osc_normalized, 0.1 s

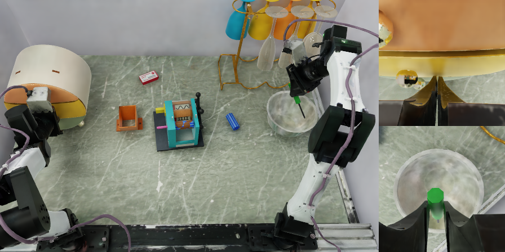R 430 -376 179, 35 33 -87, 66 -75 -2, 16. L 362 399 117, 91 3 -41, 4 -100 2, 0. Camera -180 3 960, 52 -4 -85, -2 -100 3

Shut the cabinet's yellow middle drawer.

[0.000, 0.000, 0.000, 0.000, 0.000, 0.000, 1.00, -0.005, -0.001, -0.010, -0.001, 0.004, -0.001, 1.00]
